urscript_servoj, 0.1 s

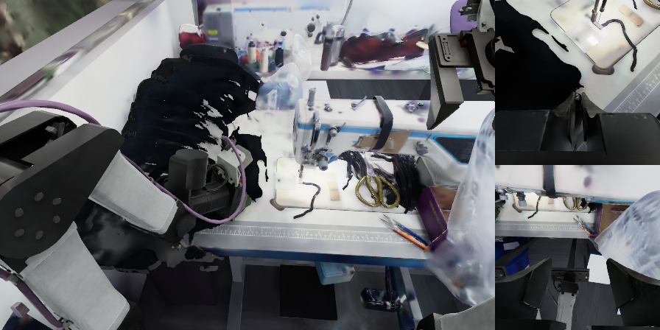R joints -11 86 110 -88 -6 -10, 273 -273 304, 44 1 -90, 1 -100 -1, 87. L joints -18 94 23 44 23 8, 326 60 29, 65 -62 -43, -67 -74 7, 9. Camera -80 6 550, 70 8 -71, 8 -100 -4
servoj([-0.1935, 1.5026, 1.9199, -1.5376, -0.0971, -0.1829]) # right
rq_move(0) # right
servoj([-0.3108, 1.6472, 0.3954, 0.7602, 0.4074, 0.1354]) # left
rq_move(228) # left

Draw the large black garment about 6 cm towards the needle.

servoj([-0.2841, 1.5911, 0.4212, 0.6772, 0.4742, 0.0849]) # left
rq_move(255) # left
